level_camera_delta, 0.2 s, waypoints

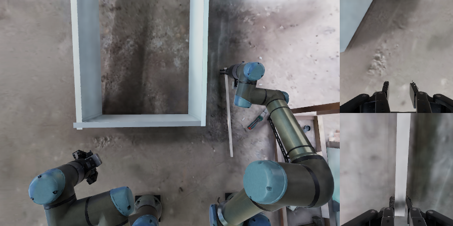R 386 966 318, -1 95 30, -100 1 -6, 19. L -282 773 -154, 0 100 -1, 51 0 -86, 37. Camera 993, 6 100 8, 100 -6 0

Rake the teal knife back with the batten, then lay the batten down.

R500503500500500500481 L500500500500500500499
